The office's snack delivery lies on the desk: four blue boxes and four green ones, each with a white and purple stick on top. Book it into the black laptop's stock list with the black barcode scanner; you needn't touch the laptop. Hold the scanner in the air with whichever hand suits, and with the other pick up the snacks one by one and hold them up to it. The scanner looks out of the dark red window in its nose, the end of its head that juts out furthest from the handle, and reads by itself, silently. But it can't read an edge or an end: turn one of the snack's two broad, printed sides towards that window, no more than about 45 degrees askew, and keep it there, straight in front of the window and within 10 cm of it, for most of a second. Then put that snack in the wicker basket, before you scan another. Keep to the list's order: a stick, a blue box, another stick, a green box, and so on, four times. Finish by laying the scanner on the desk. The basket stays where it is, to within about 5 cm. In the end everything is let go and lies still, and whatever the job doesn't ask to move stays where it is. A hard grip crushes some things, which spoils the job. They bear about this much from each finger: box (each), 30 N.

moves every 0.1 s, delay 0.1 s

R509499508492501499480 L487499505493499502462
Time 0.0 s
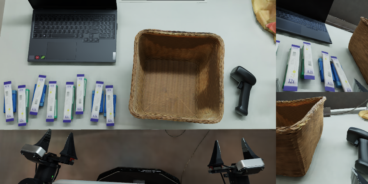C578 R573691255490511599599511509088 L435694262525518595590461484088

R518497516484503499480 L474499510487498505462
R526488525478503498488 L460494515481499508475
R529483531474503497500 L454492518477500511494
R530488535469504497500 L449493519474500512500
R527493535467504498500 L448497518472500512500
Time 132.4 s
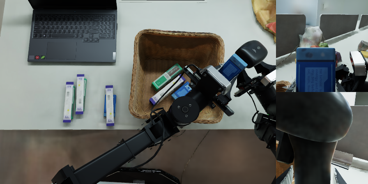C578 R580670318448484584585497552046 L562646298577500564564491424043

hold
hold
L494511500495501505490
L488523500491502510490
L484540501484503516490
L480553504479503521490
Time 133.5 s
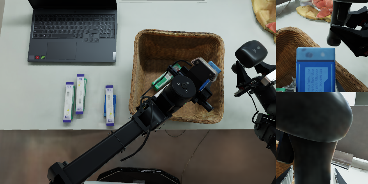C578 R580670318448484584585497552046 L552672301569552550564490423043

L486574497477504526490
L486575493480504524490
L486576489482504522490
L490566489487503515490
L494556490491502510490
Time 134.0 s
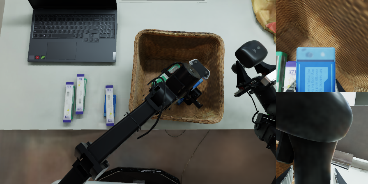C578 R580670318448484584585497552046 L546703301546584530564492423043

L498539493495501505490
L500529497498501502490
L500518498498501501514
L500509498499501501513
L500503498499500501509
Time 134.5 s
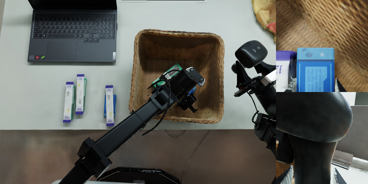C578 R580670318448484584585497552046 L545717300541588525563492423049

L499505497
L498506497
L497509497498500502500
L497508497
L498506498
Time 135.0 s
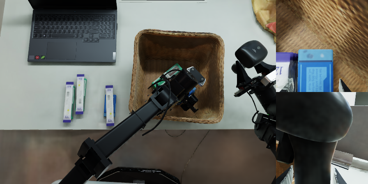C578 R580670318448484584585497552046 L545717299541588525563492423054

L500502500
hold
hold
hold
hold
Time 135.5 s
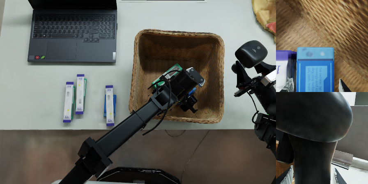C578 R580670318448484584585497552046 L544718299540588524563492423054

L496483500500499500500
L493467500500498500500
L480450500500494500500
L469442498500491501500
L457439497500488502500
L451439497501487502500
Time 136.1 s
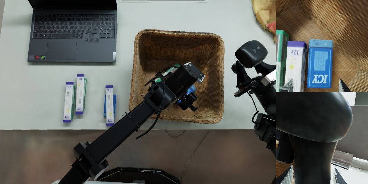C578 R580670318448484584585497552046 L538700298538589526568493427054

L445447495501486502500
L442455492501486503500
L437464492501485503500
L434470492502484502500
L431483492502483501496
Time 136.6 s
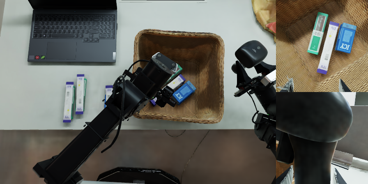C578 R580670318448484584585497552046 L511677297528589535582497443054

L430492493502484500500
L431505495502484500500
L433513495502484500500
L436522495502485500500
L438527496502486500500
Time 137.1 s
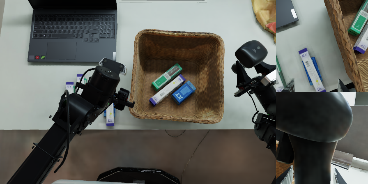C578 R580670318448484584585497552046 L477679294517590541594499465051

L440533497503487500500
L443536497503487500500
L446539497503488499500
L449541497503489499500
L455542497503491499500
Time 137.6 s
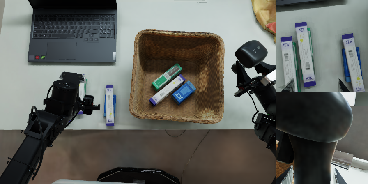C578 R580670318448484584585497552046 L448697291506589544599499488051

L460540499503492500500
L474533501503495500500
L484527503503497500500
L494515504
L500506503
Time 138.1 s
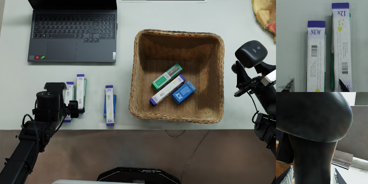C578 R580670318448484584585497552046 L433714290501589546600500499051

L501500503
hold
hold
hold
hold
hold
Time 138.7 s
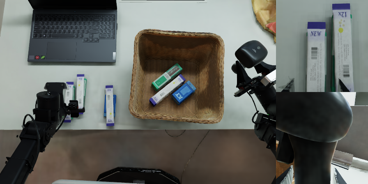C578 R580670318448484584585497552046 L433715291501588547600499499051

hold
L498511504500501500489
L495521510500501500489
L496522508500501500493
L498516505
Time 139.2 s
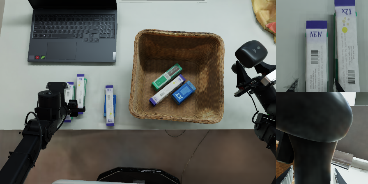C578 R580670318448484584585497552046 L432720292501589546600499498041

L500508503
L499503502
hold
hold
L499500500500499500480
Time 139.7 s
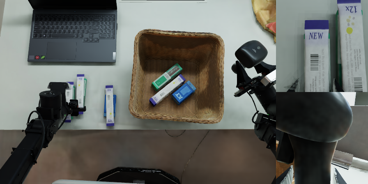C578 R580670318448484584585497552046 L432723293502588547600499498040

L499500500500499500480
L499500500500499500488
L499500499499500500493
L499500499499500500493
L500501499499500500493
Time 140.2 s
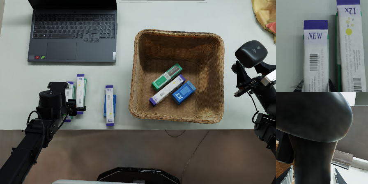C578 R580670318448484584585497552046 L432723293502588547600499498027

hold
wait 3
L500488499
L500476499
L500468499
L500467502
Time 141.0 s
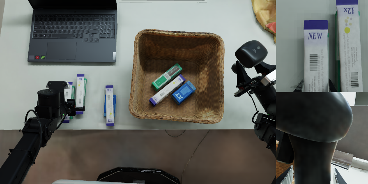C578 R580670318448484584585497552046 L432719292502589545600499498027

L500480501
L500490501
L500495501
L500495503
L501495503
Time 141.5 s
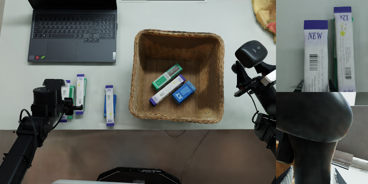C578 R580670318448484584585497552046 L432713292502589545600499498027

L501494503
L500495503
L500497503
L500498502
hold
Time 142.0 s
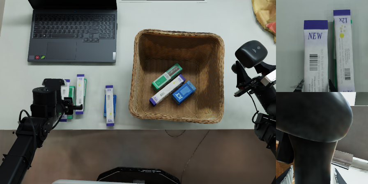C578 R580670318448484584585497552046 L432712293502589546600499498027

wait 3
L513489501503502498490
L526479502506505497490
L543466502509508494490
L551461501510510493490
L556458501511511492490
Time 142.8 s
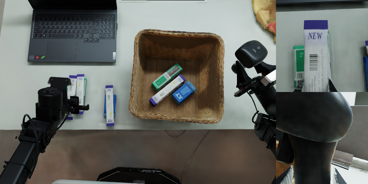C578 R580670318448484584585497552046 L443702294509583554599496490027

L557458501511511492490
L557458501511511492490
L557457503512511491490
L557459504513510491490
L558460505513510492490
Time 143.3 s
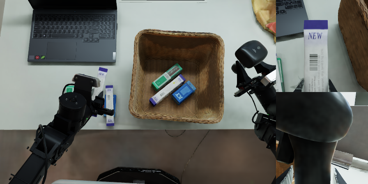C578 R580670318448484584585497552046 L471681293531569565594487469027

L560463506513510492490
L561464506513510492490
L562467507514509492490
L563469508514509491490
L565472508515509491490
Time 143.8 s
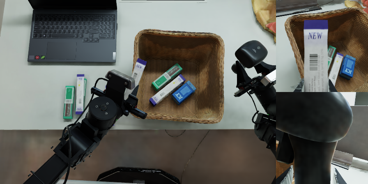C578 R580670318448484584585497552046 L500664294551550570585483450027

L566473508516509491490
L567475508516508491490
L567476508516508491490
L567477508517508491490
L567477508517509491490
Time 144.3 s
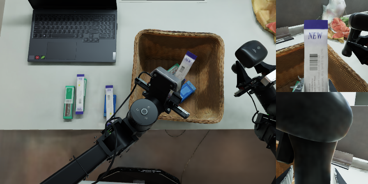C578 R580670318448484584585497552046 L532654296566525570575484435027

L562479507516508491490
L557481505515508492490
L545485503512506494490
L534488501509505495490
L517492500505503497490
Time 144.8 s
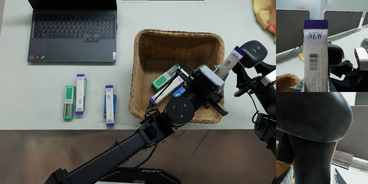C578 R580670318448484584585497552046 L559647298575503566566490425027

L507496499503502499490
L502498499
L502499500
hold
hold
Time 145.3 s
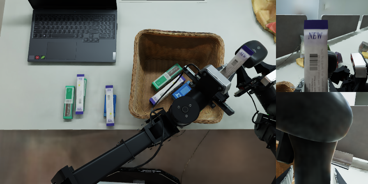C578 R580670318448484584585497552046 L561645298576500565565491424027

hold
hold
hold
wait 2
L491510498495501504490
L481521497491502508490
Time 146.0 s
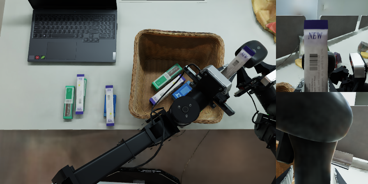C578 R580670318448484584585497552046 L562646298577500564564491423027

L472536495484503514490
L465542496480503516490
L468550497477504519490
L473554498476505521490
L481557501476505523490
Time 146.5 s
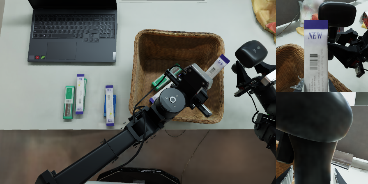C578 R580670318448484584585497552046 L549663297576533556562488423027

L487557503476504524490
L492565502476505525490
L492568500476505526490
L493569495478505524490
L493569491481504522490
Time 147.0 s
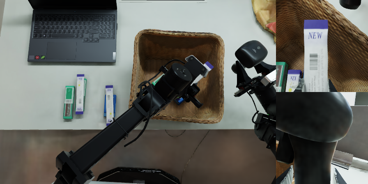C578 R580670318448484584585497552046 L546689301560573534562485423027

L493561489486503516490
L494552489491503511490
L497534492496502506490
L500524495498501503490
L500513497499500501514
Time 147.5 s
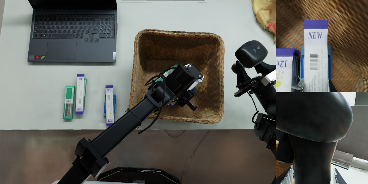C578 R580670318448484584585497552046 L544712299545587520562485423027

L499506499499500501512
L498502498499500501508
L497502498
L497504497
L497503497
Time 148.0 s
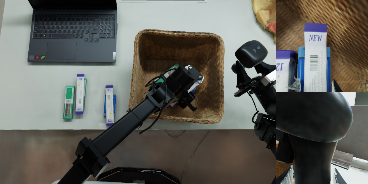C578 R580670318448484584585497552046 L544714299545587520562485423037

L497503497
L498502498
L499501499
hold
hold
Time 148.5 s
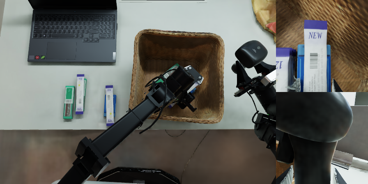C578 R580670318448484584585497552046 L544715298545587519562485423037

hold
hold
L496484500500499500500
L493469499500498500500
L481451498501494501500
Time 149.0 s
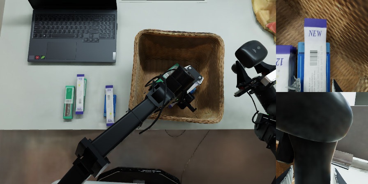C578 R580670318448484584585497552046 L543712298544588518562485423037

L470442497501491502500
L458439496502488503500
L450443496502487503500
L443453495502485503500
L441460494502485503500
